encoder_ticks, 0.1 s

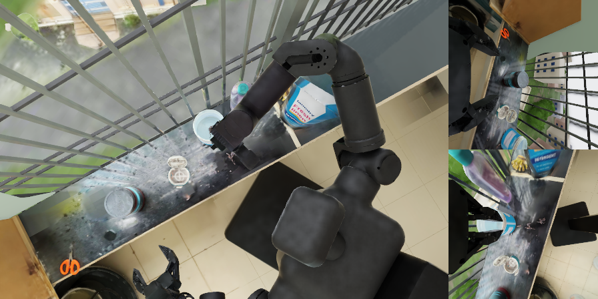R joints 59 -146 -43 -122 3 5 53, 379 -117 177, 14 -3 -99, 21 98 0, 24. L joints 20 9 30 -153 -15 68 -56, 375 349 230, 79 -19 -59, -26 -97 -4, 103. Camera 286 9 1407, 5 -8 -100, -85 -53 0
2718,384,1555,658,2081,2103,2656,24,2271,2147,2388,310,1872,2823,1408,103

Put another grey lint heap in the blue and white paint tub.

2770,347,1576,585,2131,2223,2631,25,2271,2147,2388,310,1872,2823,1408,103
